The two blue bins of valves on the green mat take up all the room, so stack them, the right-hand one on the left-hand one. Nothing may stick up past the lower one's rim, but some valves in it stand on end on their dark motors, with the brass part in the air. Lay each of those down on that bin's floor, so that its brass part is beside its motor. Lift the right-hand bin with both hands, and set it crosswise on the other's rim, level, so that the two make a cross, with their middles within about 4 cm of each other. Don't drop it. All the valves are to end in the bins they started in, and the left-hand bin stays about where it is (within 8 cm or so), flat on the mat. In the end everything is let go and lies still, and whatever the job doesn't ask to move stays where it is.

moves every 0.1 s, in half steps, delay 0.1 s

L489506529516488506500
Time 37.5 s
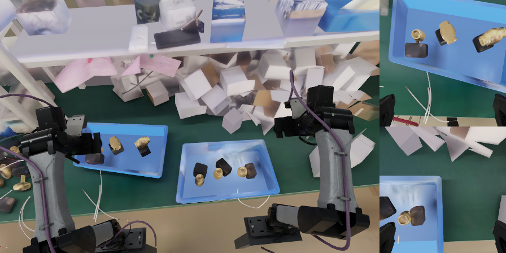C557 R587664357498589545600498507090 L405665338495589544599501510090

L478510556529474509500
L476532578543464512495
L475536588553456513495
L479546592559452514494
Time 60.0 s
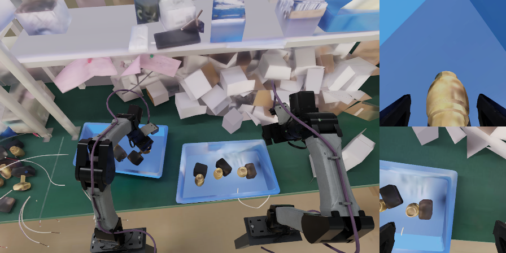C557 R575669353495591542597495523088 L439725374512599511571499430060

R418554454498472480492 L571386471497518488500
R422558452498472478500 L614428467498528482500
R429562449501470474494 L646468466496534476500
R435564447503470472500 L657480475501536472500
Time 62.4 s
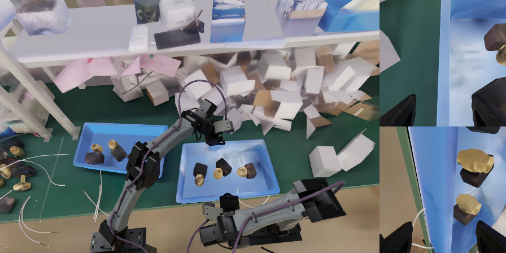C557 R533714304510574566495434575058 L532710372563578504508499400051

R515494512509498493500 L506518501498506496500
R515494512509498493500 L506518501498506496500
R515494512509500493500 L506518501498506496500
R515494512509498493500 L506520501498506498500
R515494512509498493500 L502520502
R515494512509500493500 L500514502
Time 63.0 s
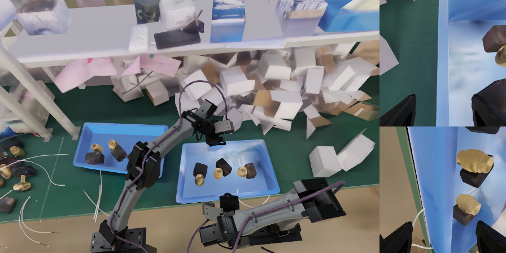C557 R533714305510574566495434575058 L533712372564577503506499400051

R515494512509500493500 L498504504
R515494512509498493500 L498496504
R515494512509498493500 L498496504
R515494512509500493500 L498496504
R515494512509500493500 L498496504
R515494512509498493500 L497496506
R515494512509498493500 L498496504
R515494512509500493500 L498496504
R515494512509500493500 L500496504
R515494512509498493500 L500496504
R515494512509498493500 L500496504
R516504520509500493500 L506510505
R517514528509500493500 L510524505
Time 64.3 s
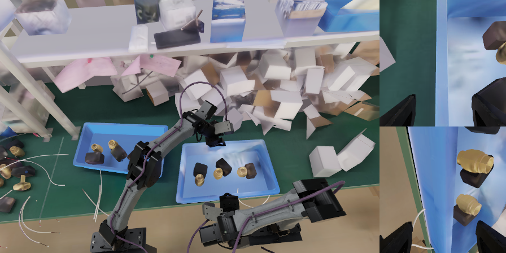C557 R533715305509574566496434575058 L533713372564577502505498400051

R519524536509498493500 L518540506
R516528540509498493500 L522552504
R512530541509496493500 L524560500
R508530539509494495500 L524560500
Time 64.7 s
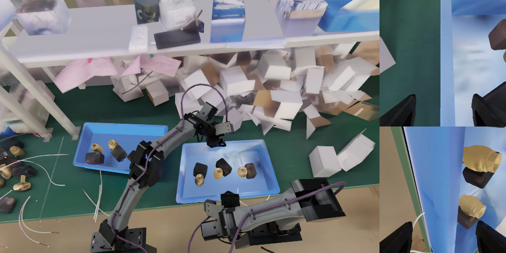C557 R535720309511574566496434575058 L535719374564577502505499400051

R506528537509494495500 L524556496
R507526535509494495500 L525554494
R503514526509494495487 L517538496498498500487
R504506519509494493487 L508524497498496502487
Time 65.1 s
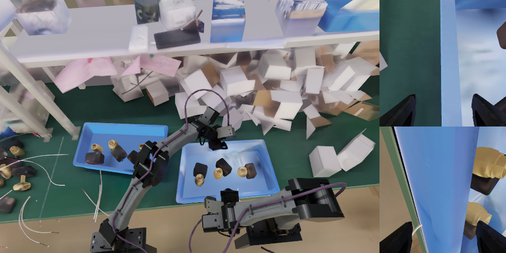C557 R536724312510574566497434575055 L537726374565576502503499400048

R507498513509496493493 L504514496498496502493
R511498511509498491500 L502510496
R515496512507498491500 L503512494
R515496510507498491500 L501512494
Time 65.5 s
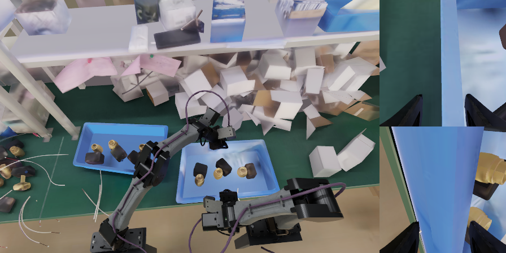C557 R535725313509574567496433575045 L538726374565576502504500400038

R515496510507498491460 L501512494498496504462
R515496510507498491460 L501512492498496504462
R515496510507498493474 L500510502502494502485
R515496510507500493473 L499512506504496504485
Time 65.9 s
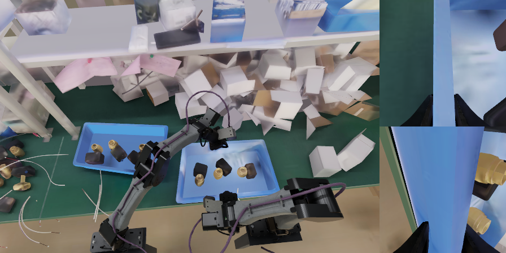C557 R534725313509574567495433574028 L538727373565576499503496400016

R515496510507500493473 L499510506506496505485
R515496510507500493490 L499510506506496505490
R515496510507500493490 L499512506506496505490
R515496510507500493490 L499510506506496505490
R515496510507500493490 L499512506506496505490
R515496510507500493490 L499510506506496505490
R515496510507500493490 L499512506506496505490
R515496510507500493490 L499512506506496505490
R515496510507500493490 L499512506506496505490
R515496510507500493490 L499510506506496505490
R515496510509500493490 L499510506506496505490
R511472511509498493490 L504460500504500496490
R507448513511498493490 L509408493503506488490
R502408520517496494490 L509350495508506481490
R499370528527494495490 L510292497515506473490
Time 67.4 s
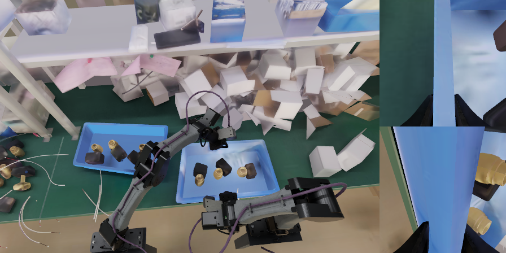C557 R534724312509577563495437578026 L538726371564576498504494400016

R496342538533490493475 L502264504519502470490
R496328544539484490476 L493242513523496466490
R481322546543472492476 L466226523530484465490
R469318547543460494490 L443220530534474465490
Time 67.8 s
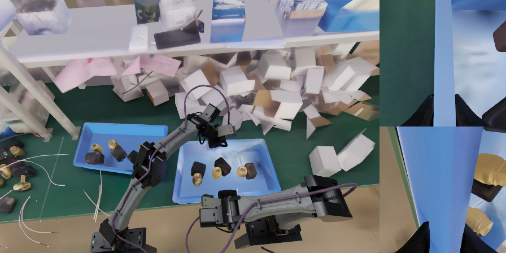C557 R532712310508580559495441580025 L536716370564577496505491401016

R457330548544448498490 L412238533534458465490
R447342549544438502490 L390258537534448465490
R445362549544436506490 L378290534531442467490
R445376547541436508490 L382310531531444467490
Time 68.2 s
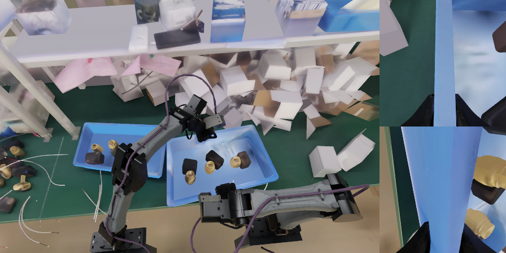C557 R526697311494579560479440577024 L519699370562578511524494403016

R443386547539438510490 L387328525533444467490
R438392542535436514490 L388344519531444469490
R432396541534434519490 L384356515531444471490
R424398541534434523490 L384366513533444473490
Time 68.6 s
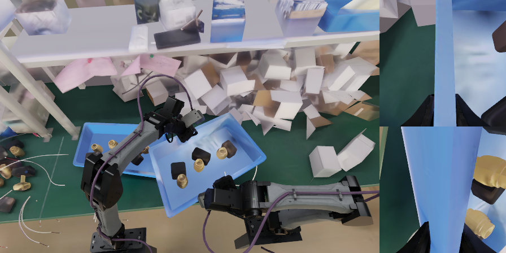C557 R522691315477579557458439567024 L498691369556577529550495414016

R415402542533434527490 L381374508535446475490
R406400541535432532490 L377380506536446477490
R393398544535432536490 L371386503536448481490
R385394547536432540490 L367390503538450484490
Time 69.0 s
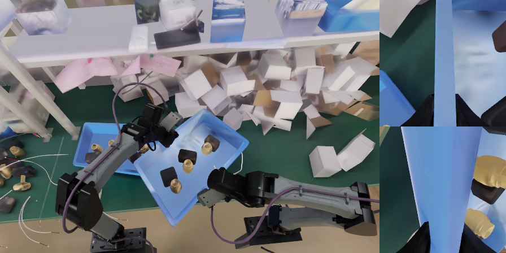C557 R515689319462579548442439553024 L478690364546578542572495431016

R366392557536434540490 L355394506540456486490
R351392564534438542490 L344400509541458488490
R338388568532444539490 L343402519543464492490
R338386570532450539490 L347398525545470494490
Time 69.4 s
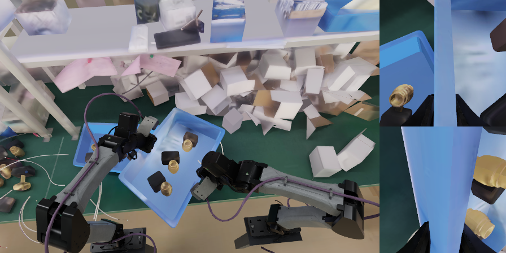C557 R502691326449578536431438536024 L454691360534579552587495451016

R340384573530458539490 L354398536547478497490
R342386573528464539490 L359400540548482501490
R344386573526468539490 L361402546546486503490
R346386571524470539490 L362404553546488505490
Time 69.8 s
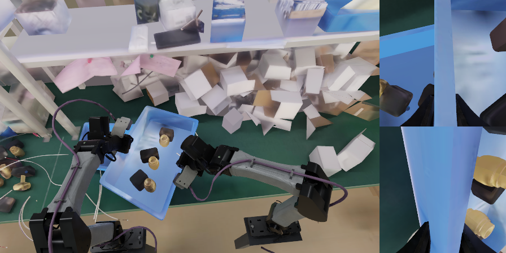C557 R483692335443578528426437523024 L430692360524578558594495467016

R350386574522476538490 L367406563544490506490
R356384576520480538490 L372404574543494508490
R368376579522482538490 L383394583545496511490
R378368578524484539490 L391386586547496511490
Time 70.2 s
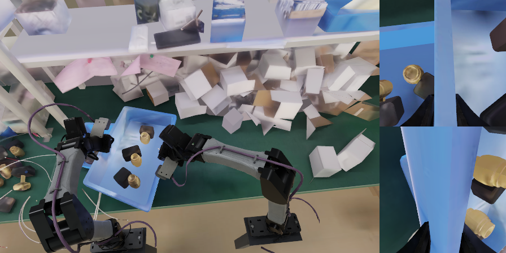C557 R464695343442579520423438517024 L408696362519579558597494477016

R390366576524486539490 L403384587547496513490
R400366573522486540490 L413384588545496513490
R411366570522486540490 L423388589545496513490
R415366568522488542490 L427388589545496514490
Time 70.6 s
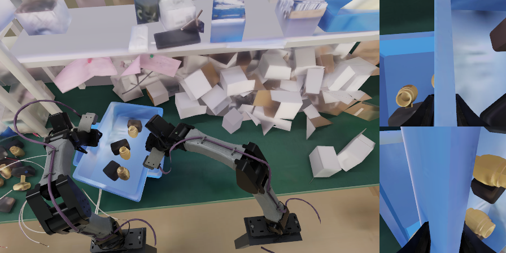C557 R451696353441579519422439513024 L395696369516578560598494482016

R421368565524488545490 L435394586547498515490
R424368561526490547490 L440398582547498517490
R431374551525490549490 L450406575547500517490
R435374544525492551490 L457410568547500517490
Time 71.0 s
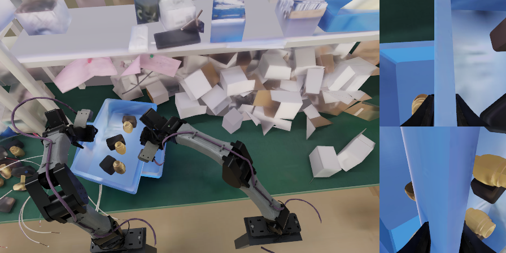C557 R445699361441579518422439510024 L388699375514578561599494484016

R440374536525494551490 L466412563545500516490
R442376534525492551490 L468416557545500516490
R445384531523492549490 L471424553545500514490
R447392527523492549490 L471434549541500514490
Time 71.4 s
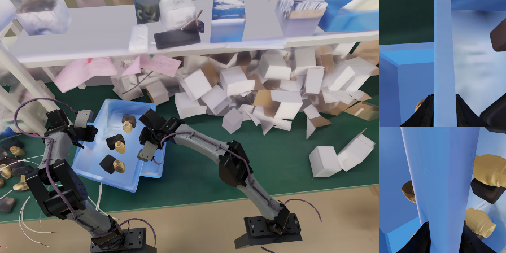C557 R443703363440578518422438510024 L386702377514577562599495484016

R453418524518494540490 L474448542533500511490
R460442518511496531490 L475460532525498511490
R468470515508496523490 L476482524517496508490
R475498514502496516490 L476500516510496505490
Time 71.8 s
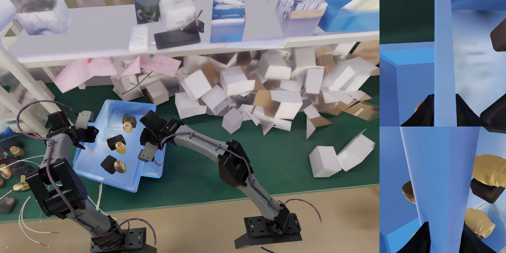C557 R443704363440578519422438509024 L386704378514576563599495485016

R479512512501496512490 L477508512506494505490
R483526510499498508490 L477516508504494504490
R483526510499498508532 L477516508503494506533
R483524510499498508532 L479514508503494506533
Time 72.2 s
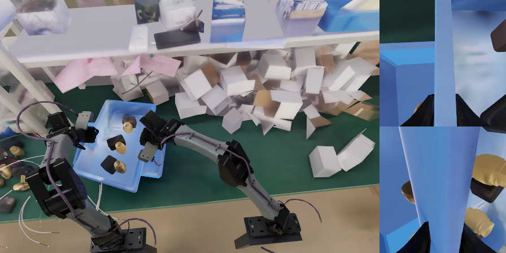C557 R443704363440577519423437509027 L386705378514576563599494485019

R485526511499498508525 L481508506501496506525
R493526505 L488500501
R498528502 L490498499
R500524502 L490498499
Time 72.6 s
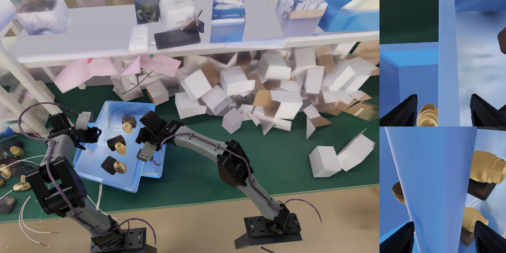C557 R441704364436574521425434507055 L384707379512576564599496486048

R500522502 L490498499
R500522502 L490498499
R500522502 L490498499
R502522502 L492498499
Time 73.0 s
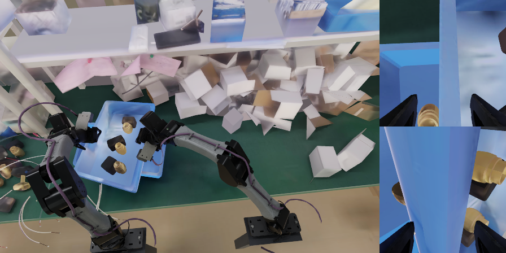C557 R441705364436574521426434507055 L384707379512576564599496486048

R502522502 L496498500
R502522500
R502522500
R502522500
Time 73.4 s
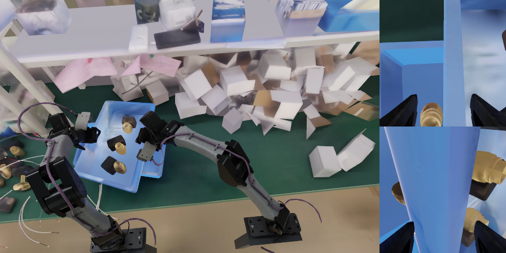C557 R441705365436574521426434507055 L383707379511576564599497487048

R502522500494498497500
R502522500494498497500
R502522500
R502522500
R502522500
R502520500
R500512500
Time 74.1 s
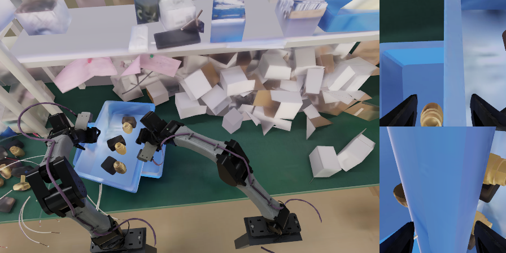C557 R441707365436575519425434508055 L383707379511576564599497487048

hold
R498494500
R500494500
R500496500
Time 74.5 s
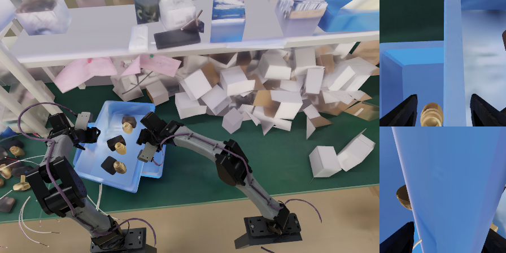C557 R441708365437575518425435509055 L383707379511576564599497487048

R500496500
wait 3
R500496500
hold
R508480499 L499484490
R517464496 L500470480
R531436493 L500446464
R541406490 L499422448
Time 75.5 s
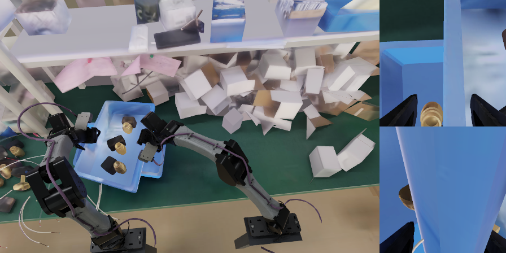C557 R442708364438576517424436509055 L383706378511577564599497487048

R552370485 L500398438
R560348480505500507500 L502386436
R560356478503500506500 L506394440
R557372477 L512410443499504494500
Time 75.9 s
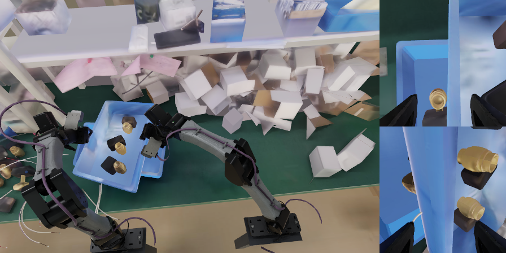C557 R448694364437576518424435509055 L381692370507575566599500489048

R548402479 L515436449497504492500
R540422482 L519452454495504491500
R532444483 L517468468495504491500
R521456486 L516478478497504494500
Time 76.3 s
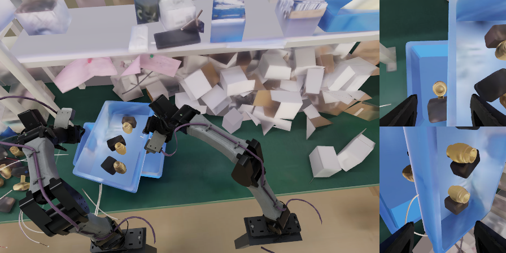C557 R454682362437576518425435510055 L380682365507576565599500489048

R515460487 L516484485501504494500
R511460489 L513488489500504496500
R511458491504498504500 L511486491
R509458493506498505500 L511486491
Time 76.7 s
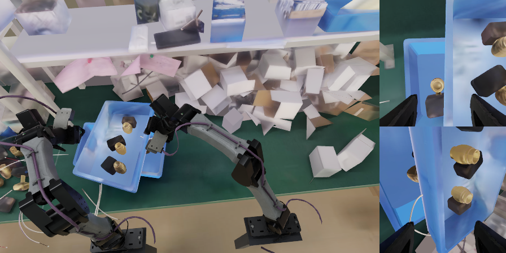C557 R455683362439577517423437510055 L381681363509576564599498489048

R507456493505498507500 L509484493
R507462495505500507500 L509484493
R507464493503500506500 L509484493
R507464493503500506500 L509484493
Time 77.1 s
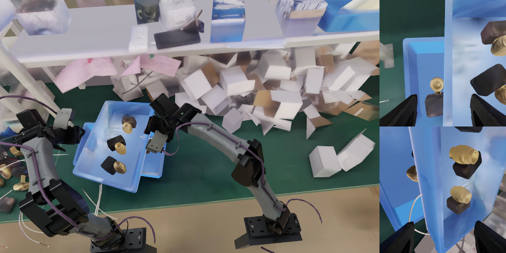C557 R455681362438577517423436510055 L381681363509577564599498488048

R507464493503500506500 L509484493
R507464495504500504500 L509484493
R509464495504500504500 L509484493
R507466495504500504500 L509484493
R507468495504500504500 L509484493
R507468495504500504500 L507484495
R507468495504500504500 L504486496
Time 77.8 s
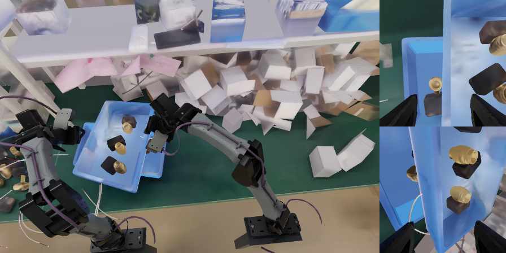C557 R456681361438577517423437510055 L382680362510576564599497488048

R507468495506500505500 L502492500
R504468496505500507500 L502496500
R504470496504500504500
R504474496
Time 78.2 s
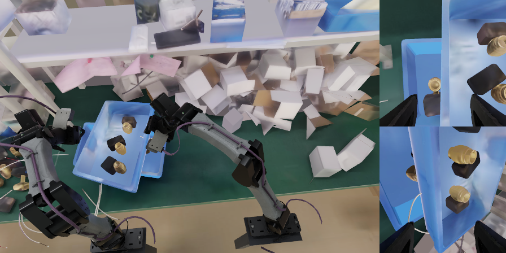C557 R456680361438577517424436509055 L382680362510576564599497488048

R504478496
R504478496
R502478496
R502478496
R504478496
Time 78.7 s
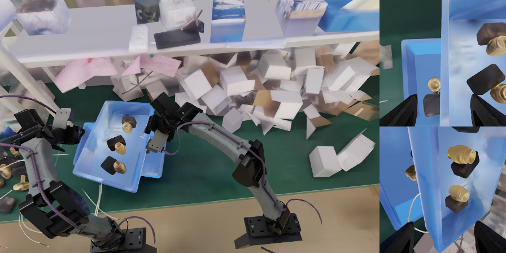C557 R456680361438577517424436509055 L382679362510576564599497487048

R502478496
R502478498
R502478496
R502478498
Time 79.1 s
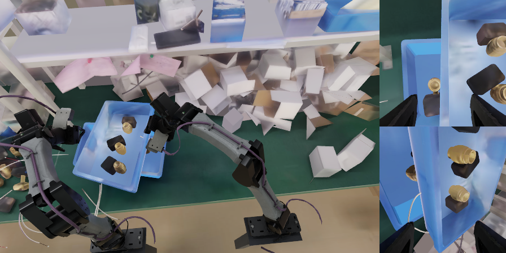C557 R456680361438577517424436509055 L382679362510576564599497487048

R502480496
R502480496
R502480496
R502480496
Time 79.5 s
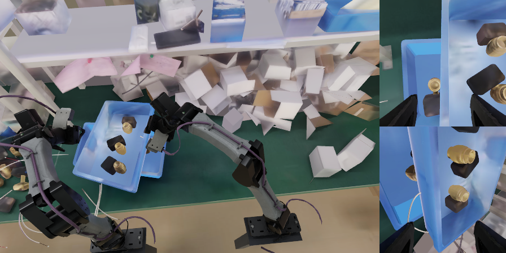C557 R456679361438576517424436509055 L382679362510576564599497487048

R502480496
R504480496
R502480496
R502480496
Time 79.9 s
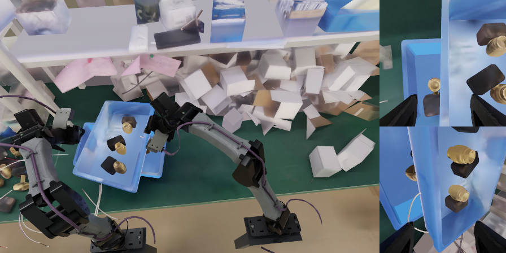C557 R456679361438576517424436509055 L382679362510576564599497487048

done
